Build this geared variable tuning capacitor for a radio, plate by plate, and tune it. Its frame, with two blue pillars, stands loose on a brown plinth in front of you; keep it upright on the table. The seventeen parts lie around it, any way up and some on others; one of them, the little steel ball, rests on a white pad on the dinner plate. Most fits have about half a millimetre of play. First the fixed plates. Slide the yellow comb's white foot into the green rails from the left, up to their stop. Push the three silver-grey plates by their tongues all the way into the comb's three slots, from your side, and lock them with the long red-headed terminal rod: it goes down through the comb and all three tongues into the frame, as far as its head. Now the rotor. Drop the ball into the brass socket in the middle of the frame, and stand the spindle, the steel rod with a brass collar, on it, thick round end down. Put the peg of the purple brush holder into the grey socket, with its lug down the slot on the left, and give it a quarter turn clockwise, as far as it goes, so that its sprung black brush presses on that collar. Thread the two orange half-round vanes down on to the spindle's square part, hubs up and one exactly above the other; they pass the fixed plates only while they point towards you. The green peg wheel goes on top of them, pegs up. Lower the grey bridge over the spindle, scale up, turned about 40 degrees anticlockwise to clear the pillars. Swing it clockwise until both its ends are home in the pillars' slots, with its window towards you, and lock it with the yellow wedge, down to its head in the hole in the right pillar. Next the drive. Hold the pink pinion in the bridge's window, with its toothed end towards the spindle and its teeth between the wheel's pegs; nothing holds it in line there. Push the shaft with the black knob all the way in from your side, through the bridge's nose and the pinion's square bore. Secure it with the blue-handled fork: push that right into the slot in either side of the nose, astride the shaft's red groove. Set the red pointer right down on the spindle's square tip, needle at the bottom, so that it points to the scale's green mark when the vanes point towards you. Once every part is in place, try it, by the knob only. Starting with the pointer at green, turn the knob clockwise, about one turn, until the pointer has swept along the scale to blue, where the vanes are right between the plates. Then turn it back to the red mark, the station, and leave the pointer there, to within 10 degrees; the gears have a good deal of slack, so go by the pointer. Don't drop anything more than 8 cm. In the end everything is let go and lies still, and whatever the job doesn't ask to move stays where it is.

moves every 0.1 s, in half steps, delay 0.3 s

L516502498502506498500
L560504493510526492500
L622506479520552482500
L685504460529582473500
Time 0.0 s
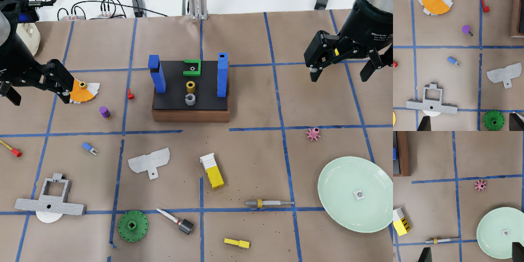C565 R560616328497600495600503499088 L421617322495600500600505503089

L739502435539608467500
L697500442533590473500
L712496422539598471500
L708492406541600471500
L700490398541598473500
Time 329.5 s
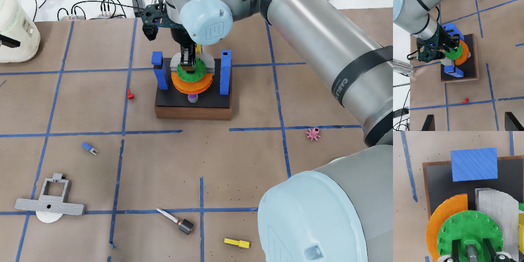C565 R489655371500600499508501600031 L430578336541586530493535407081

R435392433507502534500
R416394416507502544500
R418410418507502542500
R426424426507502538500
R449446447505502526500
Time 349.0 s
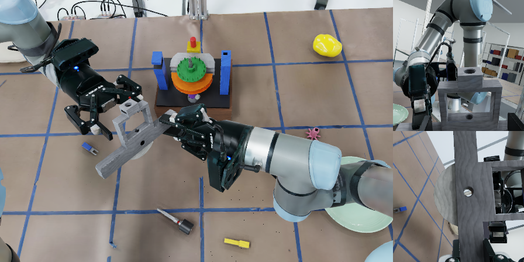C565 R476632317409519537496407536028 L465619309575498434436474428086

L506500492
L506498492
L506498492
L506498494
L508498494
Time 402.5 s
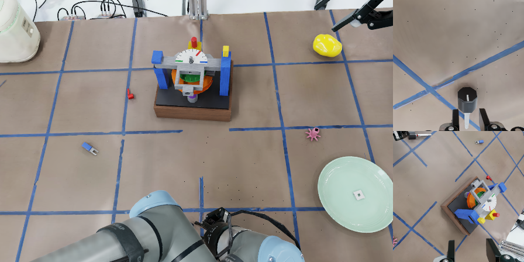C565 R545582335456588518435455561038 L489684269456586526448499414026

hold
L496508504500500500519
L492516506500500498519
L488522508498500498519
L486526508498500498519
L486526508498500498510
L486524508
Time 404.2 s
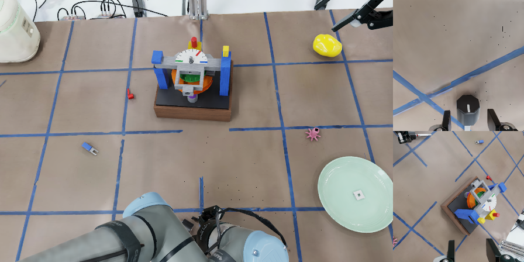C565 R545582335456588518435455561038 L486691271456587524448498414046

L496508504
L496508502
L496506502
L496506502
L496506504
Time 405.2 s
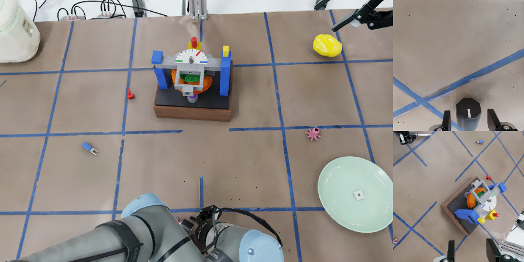C565 R545582335456588518435455561038 L484693272456587524448498414046

L498504502
hold
hold
hold
hold
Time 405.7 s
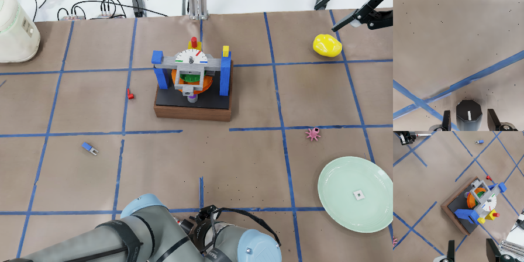C565 R545582335456588518435455561038 L484694272456587524448498414046

L500500500500500500473
L500500500500500500473
L500500500500500500473
hold
L500500500500500500483
L500500500500500500489
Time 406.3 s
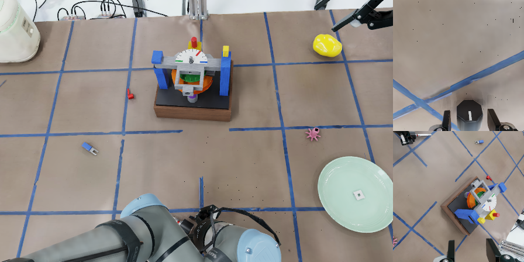C565 R545582335456588518435455561038 L484694272456587525448498414041

L500488500500500500489
L500478500500500500489
L500450504502502498490
L500424508504504494490
L503420524510512484490
L503422538513520476490
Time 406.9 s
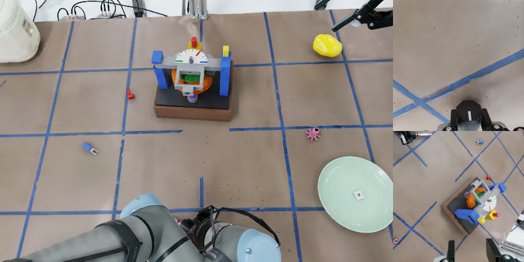C565 R545582335456588518435455561038 L484694272456586524448498414030

L501434552517528466490
L501442562521534460490
L501446566523538456490
L501448570525540453490
L501448570525542451490
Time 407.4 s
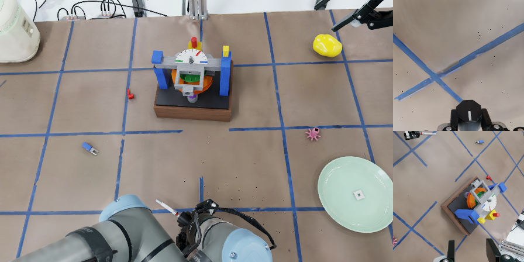C565 R545582335456588518435455561038 L484683276466589531442507419030

L501448570527542451490
L499448570527542451490
L499448570527542451490
L499448570527542451490
L501446570527542451490
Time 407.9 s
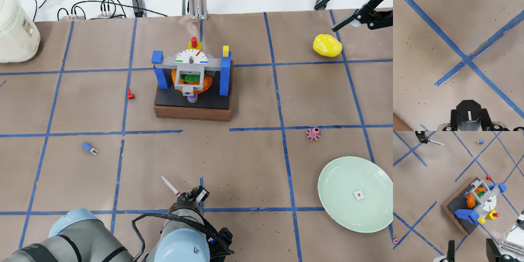C565 R545582335456588518435455561038 L484676287497589546432531434030

L501446570527542451490
L501446570527540451490
L499446570527540451490
L499446568527540453490
L499446568527542453490
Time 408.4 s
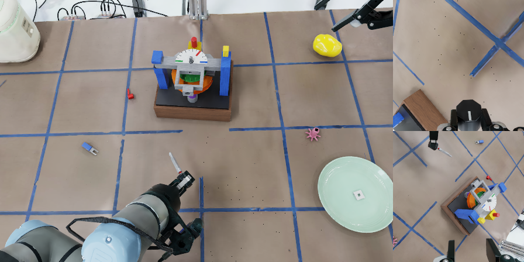C565 R545582335456588518435455561038 L484669297530579554431557455030

L499446568527542451490
L499446568527542451490
L497448566527540451490
L497448566527540451490
L495448566527540451490
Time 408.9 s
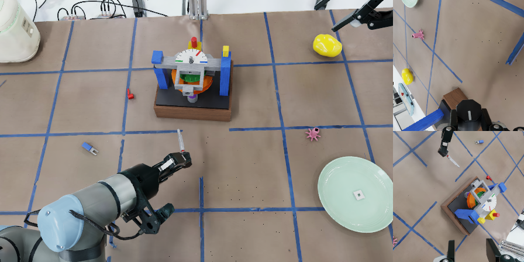C565 R545582335456588518435455561038 L485662308559561553441577477030

L495456554523532460490
L495464544517526468490
L497476528512518480490
L498484518508510488490
L498492510504506494490
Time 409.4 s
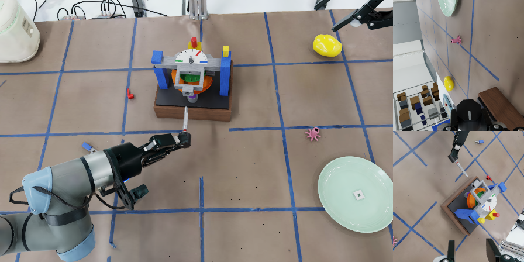C565 R545582335456588518435455561038 L485655317581537545460591499030

L500496506
L500496504
L500498502
hold
hold
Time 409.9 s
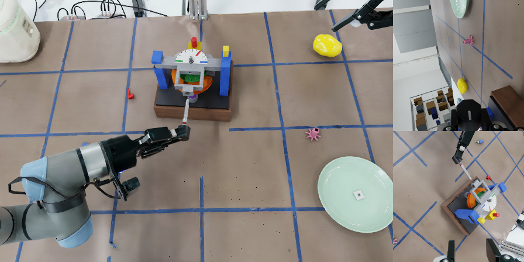C565 R545582335456588518435455561038 L484653320586529542466594504030

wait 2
R508518508496500502500
R527564527484502508500
R557636553468506517500
R592716574449514531500
R581692562455512527500
R605746562443518539500
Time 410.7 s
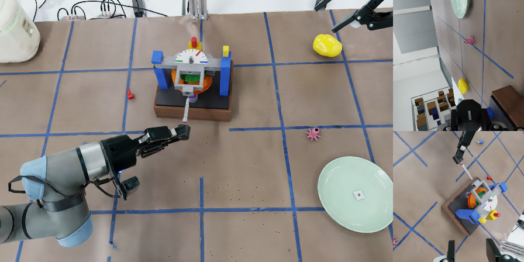C565 R547584336455588516436456562038 L484652320586529541466594505030

R579688540457514531500
R603742536443522543500
R578686522457518535500
R600740512445526549500
R576684504459522539500
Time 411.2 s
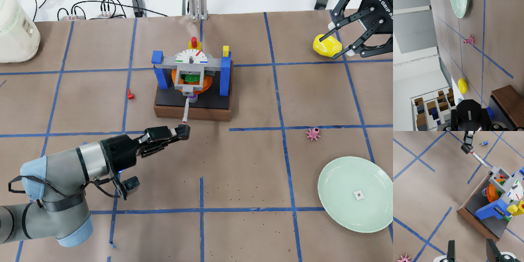C565 R560615346442581498447464577038 L484652320586529541466594505030

R592730488447530551500
R599756470441538561500
R579710470453532551500
R579718456451538557500
R567704449453540557500
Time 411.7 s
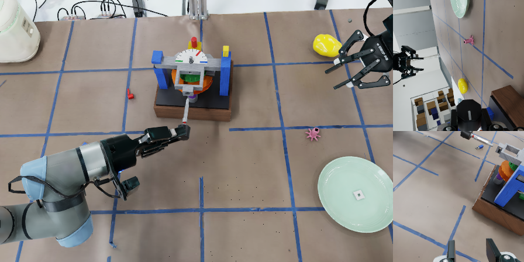C565 R573648348425564487464476590038 L484652320586529541466594505030

R559686445457538555500
R543648453465532545500
R527600465477522530500
R516558478486514518500
R508530488492508510500
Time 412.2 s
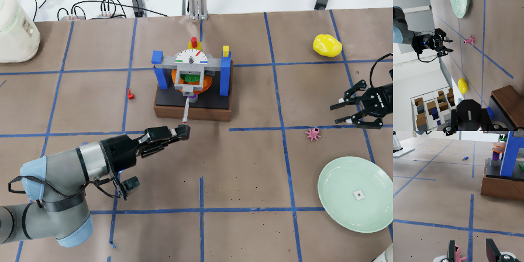C565 R585680342407536490487493599038 L484652320586529541466594505030

R504514494496504504500
R502508498
R502504498
hold
hold
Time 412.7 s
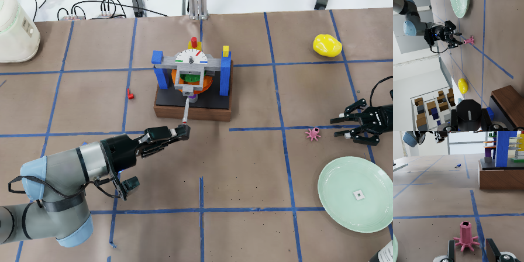C565 R587690338404526495495500600038 L484652320586529541466594505030

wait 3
R490502500500500500490
R480504498500500500490
R474506499500500500490
R474504499
R474504499
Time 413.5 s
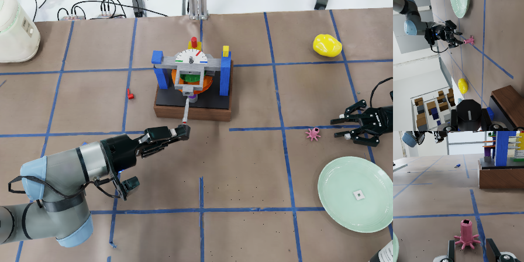C565 R587690338403526495495500600038 L484652320586529541466594505030

R474502499
R474502499
R476502499
R476502499
R482502500
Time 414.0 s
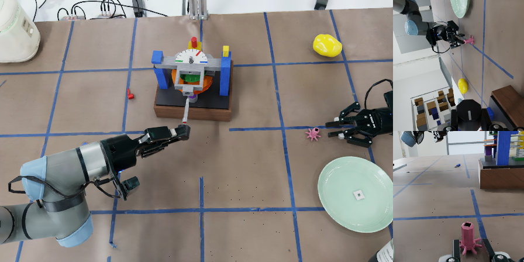C565 R584691338403525495495501600028 L484652320586529541466594505030

R482502500
R484502500
R484502500
R486500500
R486500500
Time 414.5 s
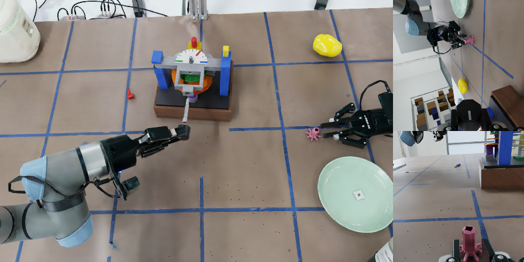C565 R581692337403525495495501600028 L484652320586529541466594505030

R488500500
R488500500
R488500500
R490500500
R490500500
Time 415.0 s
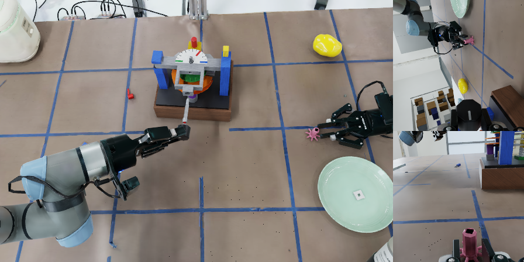C565 R579693337403525495495501600028 L484652320586529541466594505030

R492500500
R492498500
R492498500
R490498502
R490500502
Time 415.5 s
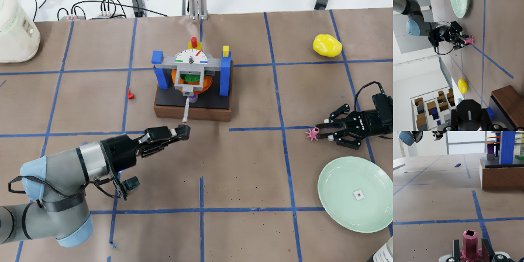C565 R577693337403525495495501600028 L484652320586529541466594505030

R490500502
R490500500
R492500500
R494498500
R496498500
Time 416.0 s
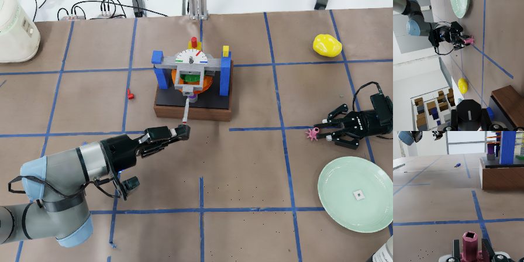C565 R576693337403525495495501600028 L484652320586529541466594505030

hold
hold
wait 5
R500500500500500500476
R500500500500500500476
R500500500500500500476
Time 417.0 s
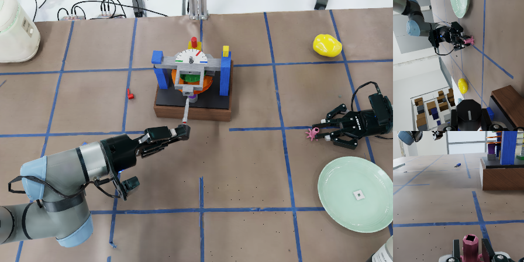C565 R575693337403526495495500600028 L484652320586529541466594505030

hold
R500500500500500500486
R500500500500500500488
R500500500500500500488
R500500500500500500488
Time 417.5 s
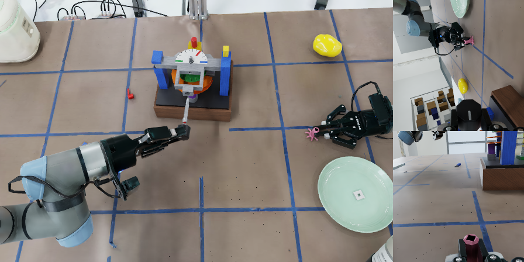C565 R575693337403526495495500600017 L484652320586529541466594505030

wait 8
R500490500
R500478500
R492450502502498498490
R484424504504496498490
R450406511512488488490
R420396516520482480490
R388394522527474471490
R366396525531470465490
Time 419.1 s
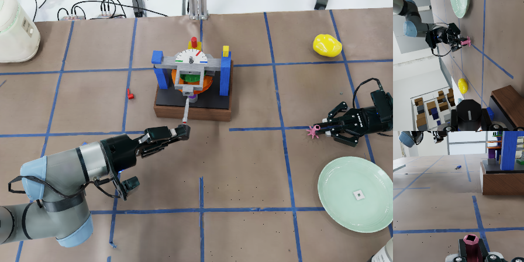C565 R574688337404526495494500600017 L484652320586529541466594505030

R353398527535466463490
R384422522527474471490
R380422523527474469490
R377420527529472467490
R365412529531468463490
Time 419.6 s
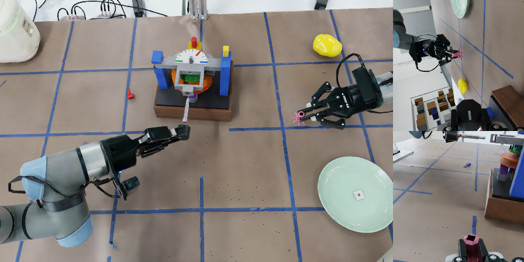C565 R558673341410541487481488597017 L484652320586529541466594505030

R353406531535466461490
R384426524527474469490
R382422524529474469490
R379420527529472469490
R365412531533468465490
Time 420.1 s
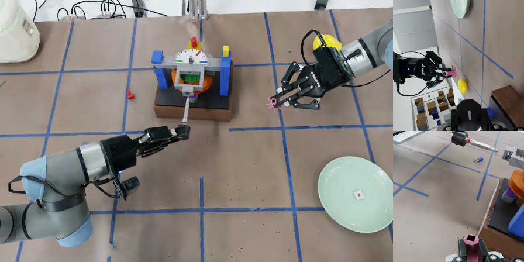C565 R539661345421559481463479590017 L484652320586529541466594505030

R353404533535466463490
R385424526527474471490
R381422527529474469490
R379420527529472467490
R365412531533470465490
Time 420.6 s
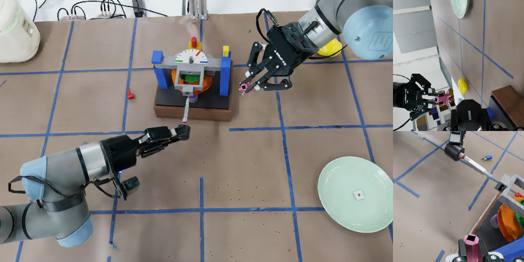C565 R520648349436574481445473579017 L484652320586529541466594505030

R359410533535466461490
R357410533537464461490
R383436528537464459490
R408462522537464459490
R442492515537466459490
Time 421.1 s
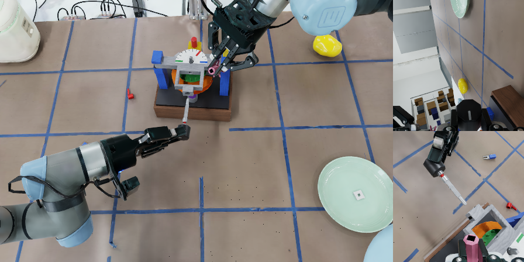C565 R501636353452587485429472565017 L484652320586529541466594505030

R468514511535466461490
R484522506529472469490
R494526504525474471490
R498530502523476474490
R500530502521478476490
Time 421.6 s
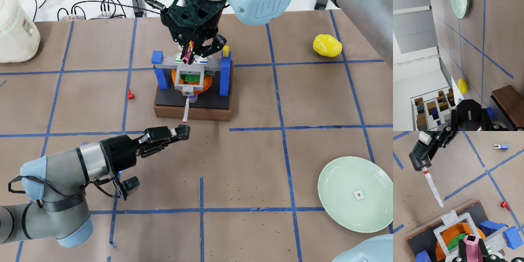C565 R488630356474596496413478545017 L484652320586529541466594505030

R500524502520482480490
R502522502518484480490
R502518502516484482490
R502518502516484482490
R502518502516486484490
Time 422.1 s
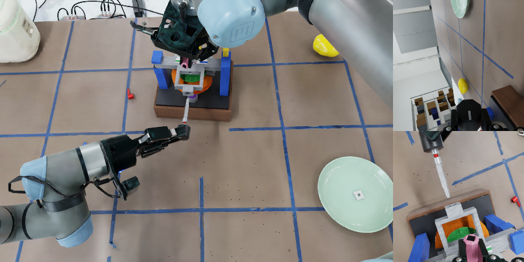C565 R488634357487599506406486532017 L484652320586529541466594505030

R502516502514486484490
R500512500512490488490
R500512500510490490490
R500510500510490490490
R502510500510492490490
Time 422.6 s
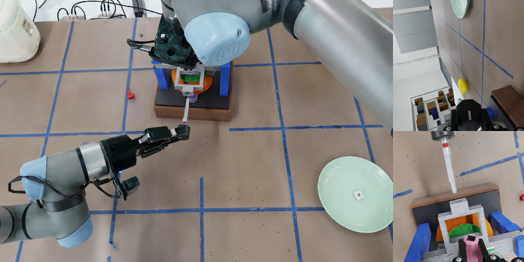C565 R488637357495599513403492523017 L484652320586529541466594505030

R502510500508492490490
R502510500508492492490
R500510500508492492490
R500510502508492492490
R500508502508492492490
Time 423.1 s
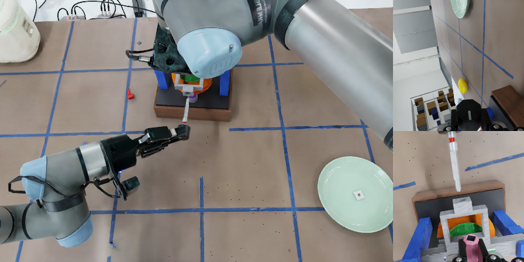C565 R488639357500598518402496519017 L484652320586529541466594505030

R500508502506494492490
R502508500506494494490
R502508500506494494490
R502510500506494494490
R500508500506494492490
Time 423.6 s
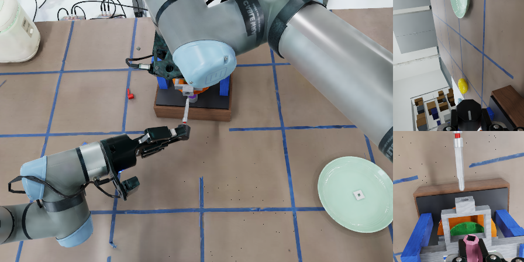C565 R488640357503598522401500515017 L484652320586529541466594505030

R500508500506494492490
R500506500506494494490
R500506500504496496490
R500506500
hold
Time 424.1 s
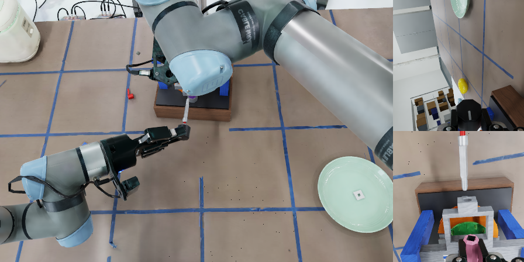C565 R488641357505597525401503512017 L484652320586529541466594505030

hold
hold
hold
hold
hold
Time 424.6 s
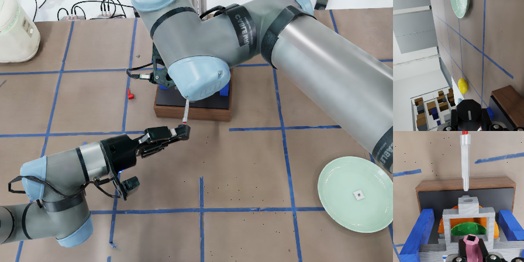C565 R488642357506596526401504510017 L484652320586529541466594505030

R500502502506500500490
R500506502510500500490
R500514502512500500490
R500520502510500500490
R500524500508500500490
R500526500
R500522500
R500520500
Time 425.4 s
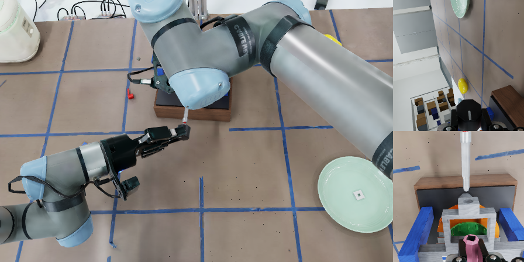C565 R488643357507595530401504510017 L484652320586529541466594505030

R500520500
R500522500
R500520500
R500520500
R500518500
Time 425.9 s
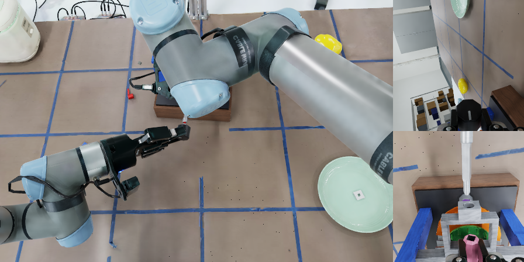C565 R488646357506594532401503510017 L484652320586529541466594505030

R500518500
R500518500
R500516500
R500516500
R500514502
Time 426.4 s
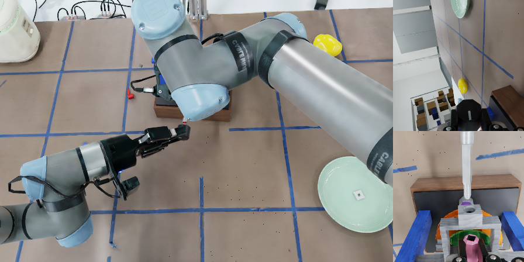C565 R488649357506594532401503510017 L484652320586529541466594505030

R500514502
R500512502
R500512500
R500514500
R500500500
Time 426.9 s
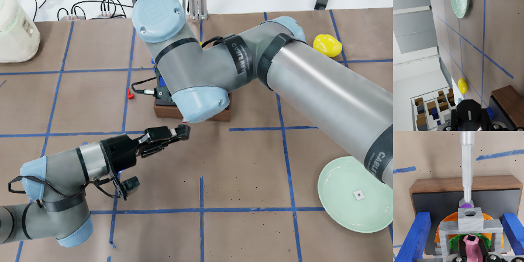C565 R488650358506594532401503510017 L484652320586529541466594505030

hold
hold
hold
hold
hold
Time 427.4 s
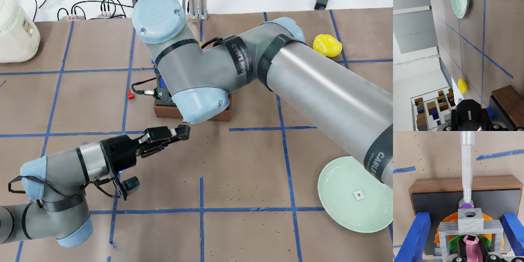C565 R488650357507594532401503510017 L484652320586529541466594505030

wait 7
R500496500
R500492500
R500492500
R500492500
R500492500
R500494500
R500494500
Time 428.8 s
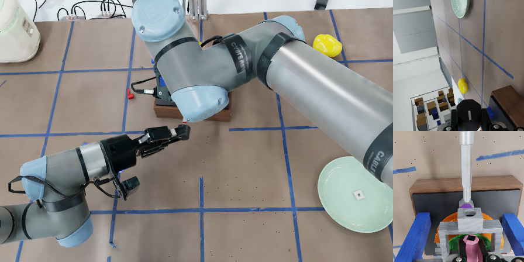C565 R488650358507595532401504510017 L484652320586529541466594505030

R500496500
hold
hold
hold
hold
